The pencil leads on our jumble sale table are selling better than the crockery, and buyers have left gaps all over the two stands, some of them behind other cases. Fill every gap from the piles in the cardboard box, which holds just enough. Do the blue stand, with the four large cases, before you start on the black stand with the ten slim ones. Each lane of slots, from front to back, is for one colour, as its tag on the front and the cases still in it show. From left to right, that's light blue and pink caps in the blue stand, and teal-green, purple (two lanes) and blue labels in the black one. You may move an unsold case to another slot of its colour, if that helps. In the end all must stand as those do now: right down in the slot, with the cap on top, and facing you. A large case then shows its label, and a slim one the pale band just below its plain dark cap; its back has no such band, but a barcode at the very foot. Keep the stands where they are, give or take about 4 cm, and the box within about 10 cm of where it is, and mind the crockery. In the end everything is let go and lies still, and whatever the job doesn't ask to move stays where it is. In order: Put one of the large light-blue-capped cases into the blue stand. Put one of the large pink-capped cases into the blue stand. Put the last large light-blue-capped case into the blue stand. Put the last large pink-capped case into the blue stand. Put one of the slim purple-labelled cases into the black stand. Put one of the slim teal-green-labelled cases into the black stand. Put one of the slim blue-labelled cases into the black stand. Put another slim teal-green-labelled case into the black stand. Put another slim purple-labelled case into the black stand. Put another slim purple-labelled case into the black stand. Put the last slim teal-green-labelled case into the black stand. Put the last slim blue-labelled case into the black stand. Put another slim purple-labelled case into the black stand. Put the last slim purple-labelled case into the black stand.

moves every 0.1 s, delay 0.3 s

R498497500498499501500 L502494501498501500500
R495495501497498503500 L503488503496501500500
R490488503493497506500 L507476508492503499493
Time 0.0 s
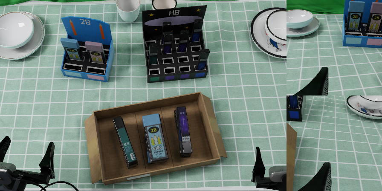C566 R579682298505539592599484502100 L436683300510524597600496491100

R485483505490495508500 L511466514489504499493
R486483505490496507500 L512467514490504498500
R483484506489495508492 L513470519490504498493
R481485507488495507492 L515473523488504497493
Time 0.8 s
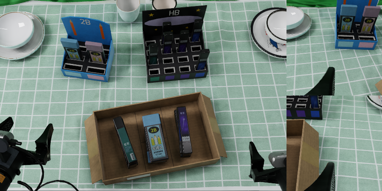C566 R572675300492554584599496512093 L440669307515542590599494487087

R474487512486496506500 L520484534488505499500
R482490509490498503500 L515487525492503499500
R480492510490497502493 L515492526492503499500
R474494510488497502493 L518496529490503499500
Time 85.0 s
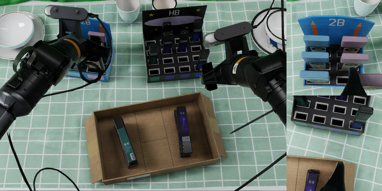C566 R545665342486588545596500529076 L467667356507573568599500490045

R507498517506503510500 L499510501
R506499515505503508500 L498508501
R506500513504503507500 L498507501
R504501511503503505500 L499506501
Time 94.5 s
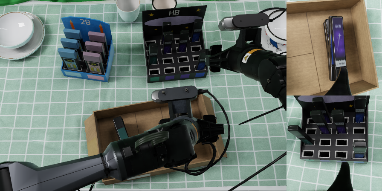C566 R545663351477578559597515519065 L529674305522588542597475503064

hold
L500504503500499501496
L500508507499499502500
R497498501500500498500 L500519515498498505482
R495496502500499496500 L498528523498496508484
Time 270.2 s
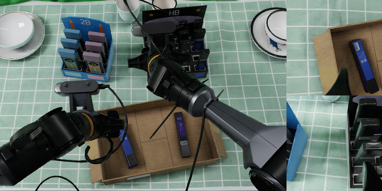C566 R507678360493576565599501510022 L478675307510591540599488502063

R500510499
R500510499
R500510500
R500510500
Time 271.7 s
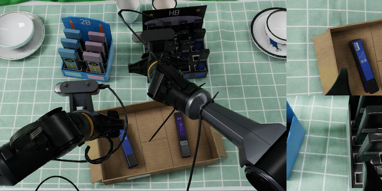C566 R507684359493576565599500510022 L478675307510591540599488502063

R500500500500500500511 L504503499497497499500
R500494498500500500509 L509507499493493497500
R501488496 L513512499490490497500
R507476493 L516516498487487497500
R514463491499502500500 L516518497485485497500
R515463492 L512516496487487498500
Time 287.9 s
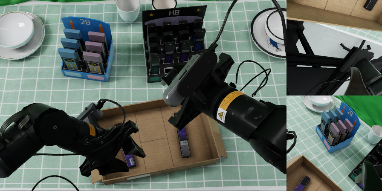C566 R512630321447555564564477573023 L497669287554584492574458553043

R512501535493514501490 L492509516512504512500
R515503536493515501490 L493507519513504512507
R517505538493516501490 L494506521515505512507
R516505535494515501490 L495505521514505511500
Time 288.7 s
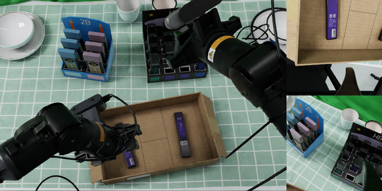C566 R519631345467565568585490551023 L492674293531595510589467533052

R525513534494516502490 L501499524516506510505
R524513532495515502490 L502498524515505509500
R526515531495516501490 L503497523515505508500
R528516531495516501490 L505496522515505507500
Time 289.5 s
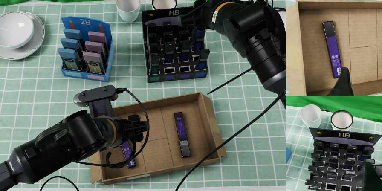C566 R533641366487574566598499521023 L491675303517593534597478513061

R506535509 L504498509505501502500
R504535506 L503499507504501501500
R502531505 L503499506
R502526505 L502500506
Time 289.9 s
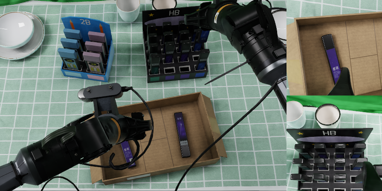C566 R538652370492577564599500512023 L492675306514590540598481508061

R501521505 L502500505
R501518504 L502500504
R502516503 L501500503
R501513503 L501499502
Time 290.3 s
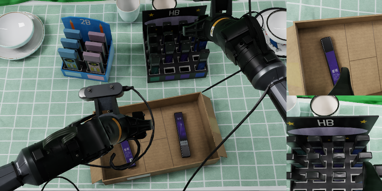C566 R538663370493577564599500511023 L492674307514590542598481507061

R501509503
R501507503
R501508503
R501509503
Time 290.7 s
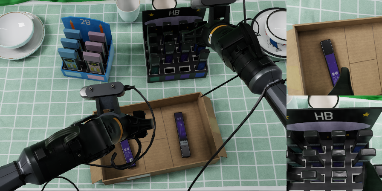C566 R538668370493577564599500511023 L493674307514589543598482507061

R501509503
R501507502
R501503502
R501501502
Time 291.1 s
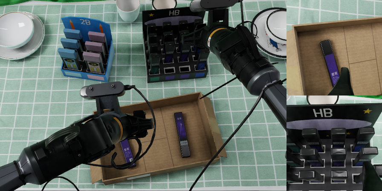C566 R538670370493576564599500511023 L493674308514589543598482507061

R501500502
R501500502
R501500502
R501500502
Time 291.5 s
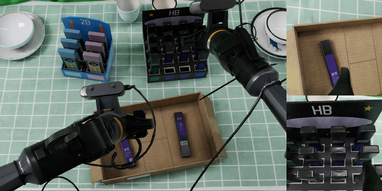C566 R538672370493576564599500511023 L493674308514589543598482507061

hold
hold
hold
hold
R501502501
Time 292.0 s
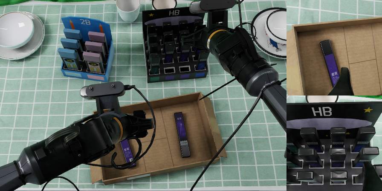C566 R538672371493576565599500511023 L493674308514589543598482507061

R501504501
R501506501
R500508500
R500506500
R500506500
R500507500
R500506500
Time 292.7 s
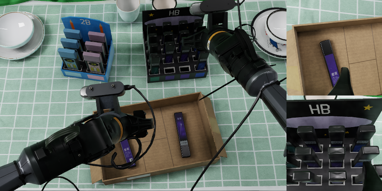C566 R539674371493576565599500511023 L493674308514589543598482507061

R500507500
R500507500
R500506500
R500507500
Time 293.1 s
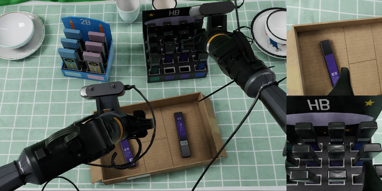C566 R539676371493576565599500511023 L493674308514589543598482507061

R500507500
R500506500
R500507500
R500508500
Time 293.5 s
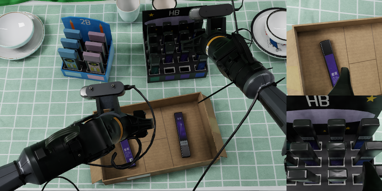C566 R539678371493576565599500511023 L493674308514589543598482507061

R500507500
R500507500
R500507500
R500506500
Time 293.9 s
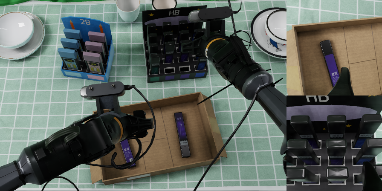C566 R539680371493576565599500511023 L493674308514589543598482507061

R500507500
R500508500
R500507500
R500504500
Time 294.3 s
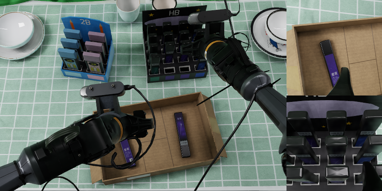C566 R539682371493576565599500511023 L493674308514589543598482507061

R500502500
R500502499
R500502499
R500502499
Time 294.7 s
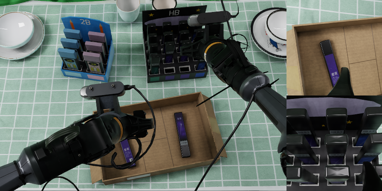C566 R539684371493575565599500511023 L493674308514589543598482507061

R500502499
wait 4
R500501500500500500514 L506501501499500500500
R500501500500500500511 L513502502498500500500
R500497498500500500508 L526504503496500499500
R500490497 L536507502494500498500
R499486497 L535507499494500498500
R502476494 L537510497493500499500
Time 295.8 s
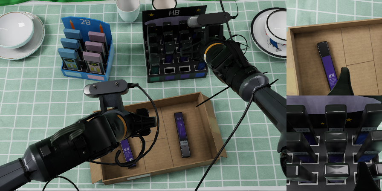C566 R539685371493576565599499511033 L495674309514589543598481507061

R505466492500502501500 L538512497493500499500
R507458491 L541513497493500499500
R506464494 L529510496494500499500
R510463492499501503500 L527511494495500499500
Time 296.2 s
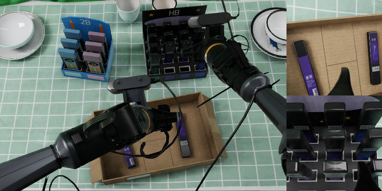C566 R540683370494577564599499511033 L507677311516591538598480507061

R516460490498501504500 L528512494494500499500
R520454487496502505500 L533514494494500499500
R514463490498501504500 L523511493495500499500
R509469484498496506513 L515508493496500500500
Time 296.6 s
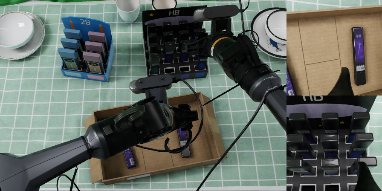C566 R542674367494578563599500510033 L518681311517593533597479508061

R506474480497493508513 L511505493496500500500
R505474478497491509507 L510504494497500500500
R503479481498493508500 L507504494
R501487483500493508517 L504503493
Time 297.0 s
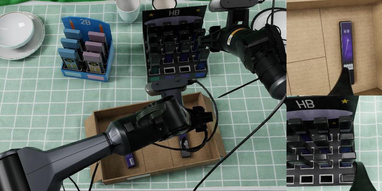C566 R547665364490580559599504511041 L526684311518594530597479509061

R501494485501494508517 L502501494
R500497486502494507509 L501500494
R499495490503495507500 L501499495
R499492493504496506500 L501500495
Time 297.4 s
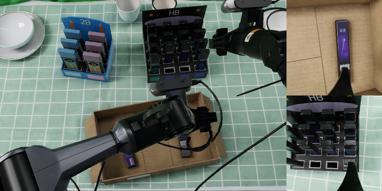C566 R549662359479581555598513518057 L528685311518594529597479509061

R501492495505498505500 L501500495
R501493496505499505500 L500500497
R502494496505500505500
R501492498504500504500
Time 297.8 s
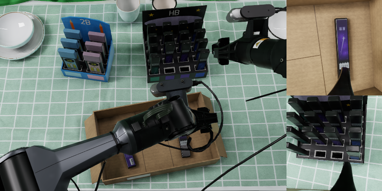C566 R549664355472580553596519522062 L528685310518594528597479509061

R500490500504500503500
R499488501504500502500
R499488501504500501500
R499488500503500501500
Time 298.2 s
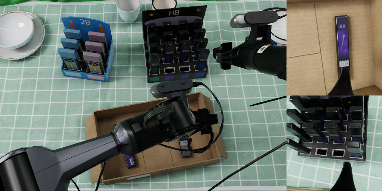C566 R550666353469578554595522523062 L528685310518594528597479509061

R499488500503500501500
R499490500
R499493501
R499495501
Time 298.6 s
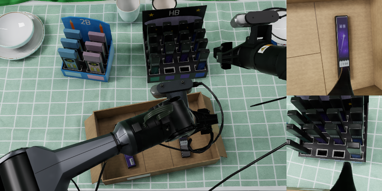C566 R550665353469578555595522523062 L528685310518594528597479509061

R500497501
hold
hold
hold
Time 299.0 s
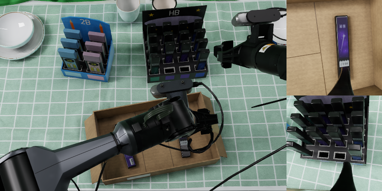C566 R550663353468577556595522524062 L528685310518594528597479509061

hold
L500506502499500501500
L500513504499499503500
L500527509497498507481
L500538512496497510481
L498539512496497510490
L496541511496497511500
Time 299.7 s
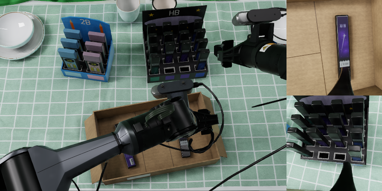C566 R550663354468576556595522524062 L529687310517595527598480509056

L496541511496496512500
L496532509497497510500
L495528506498497509500
L496524505499497508500
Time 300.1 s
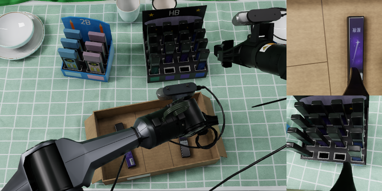C566 R550663354468576556595522524062 L529700312506597522599491513042

L497519505500498506500
L497516504500499504500
L497509504
L498505504
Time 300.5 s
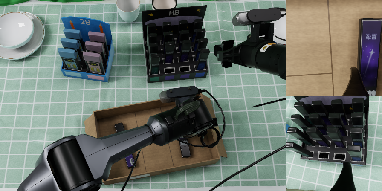C566 R550663354468576556595522524062 L528709314497598519599500516042

L498503504
L498503504
L498503504
L498503504
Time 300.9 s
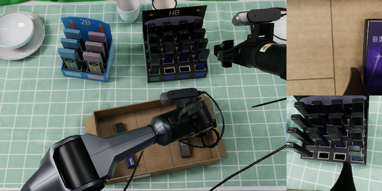C566 R550663354468576556595522524062 L528712314494598518599503516042

R497499501500502502500 L498502503
R495498502499503504500 L499502502
R488496504498507509500 L499501501500499501460
R482493507497510513500 L499500500500499500460
R476492508496513517500 L500493500501500498472
R473492510495515519500 L501486500501501496479
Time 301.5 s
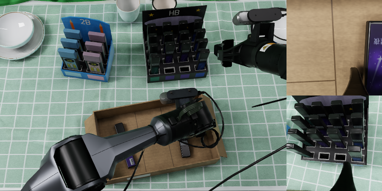C566 R550662354468576557595524522062 L528713314493598518599504516035

R474495510494514519500 L499472502503501493479
R475496510494513518500 L499459505504500490479
R479498508495510514500 L499457505505500489490
R480498507496510513500 L495459511505496490490
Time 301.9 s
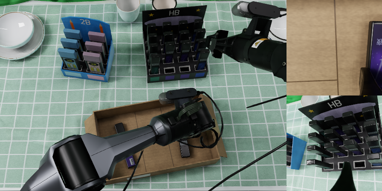C566 R543659355463572558591541507062 L527711314494598519599503517022

R481498507495509513500 L490462516505493490490
R480498507495509513500 L486463521506490490490
R485500506497507509500 L489472517504492492490
R484500505496507510500 L488473517505491493490
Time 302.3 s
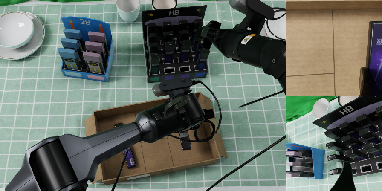C566 R537656357459569559583555494062 L526699317503597524598492519022

R482499505496507511500 L485471519505489492490
R480499505495508512500 L483467521506488491490
R478498505494509514500 L480465525507486491490
R477498505494509514500 L478466527507486491490
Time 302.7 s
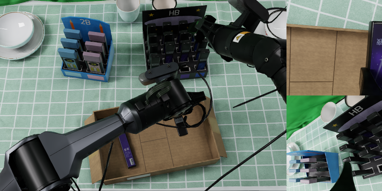C566 R532655358456567560575564484062 L522691324507595529594484529022

R478498505494508514500 L478469525506486491490
R478498504494508514500 L476472525506486491490
R477498504493509514500 L475473526507486492490
R478498504493508514500 L476475525506486492490
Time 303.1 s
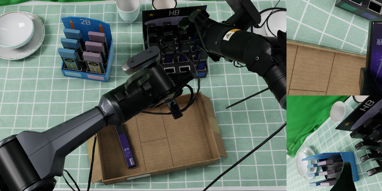C566 R526653358452564560563573473062 L515681332510593536587474542022

R477498504493508514500 L475476526506486492490
R477499504493508513500 L473478527506486492490
R477499503493508513500 L474479527507486492490
R476499503493507513500 L472480527507486493490
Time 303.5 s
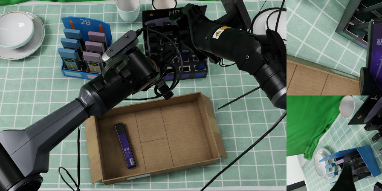C566 R520651359448561560549579463062 L507674341510590543577466554022

R476500503493507513500 L470481527507486493490
R477500504493507513500 L470482527506486493490
R476500503493507513500 L469484527506486493490
R475500503492507513500 L468484527506486493490
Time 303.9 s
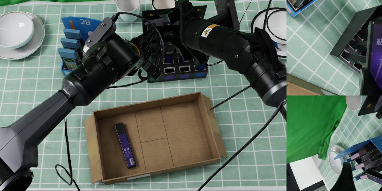C566 R513649359445557560533582452062 L498669351508586550564457564022

R474500503492506513500 L468483528507486493490
R474501504492506513500 L467483528507486494490
R474502504492506513500 L466484527508486494490
R473502504492506513500 L466485528508486494490
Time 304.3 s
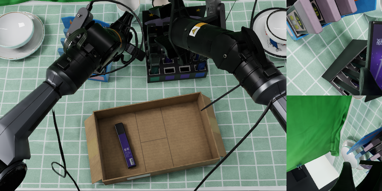C566 R506648359441554560517581443062 L487666361503584554549451572022

R479503503494504509500 L477488520506490495490
R475504504493504510500 L476490519506491496490
R470504506492505512500 L472491521506490496490
R468505506492505512500 L472493522506490496490
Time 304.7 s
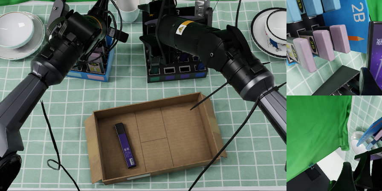C566 R499647360438551560502577436062 L475663370498581559534445576022

R469509508493505510500 L478494518504492497490
R472511509495503508500 L487495512503495498490
R475512510496503506500 L494495508503498498490
R479511509497502504500 L497495506503499499490
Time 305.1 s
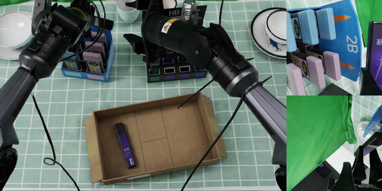C566 R491647361435548559489571430062 L465662376493578562522441577022

R482509507498502504500 L498495506
R485508506499501503500 L498496505502499499490
R487508506 L499496504
R488509506 L501496503
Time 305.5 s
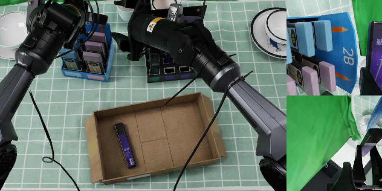C566 R484650363434547559482566427062 L462662378492577563518439577022

R489509505 L501496503
R489510505 L501496503
R490509504 L501496503
R492507503 L501497502
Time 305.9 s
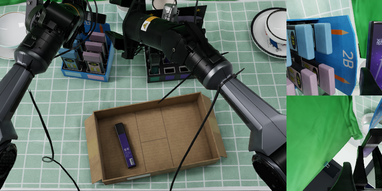C566 R481651365433546559480565427062 L461662378491577563517439578022

R494506502
R495505501
R495505501
R495505500
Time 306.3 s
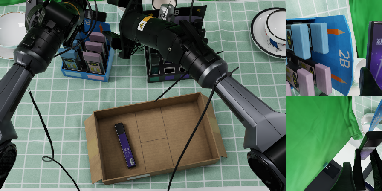C566 R480652366433546559480565426062 L462661379492577564517438577022

R495505500
R497504500
R498503500
R499502501
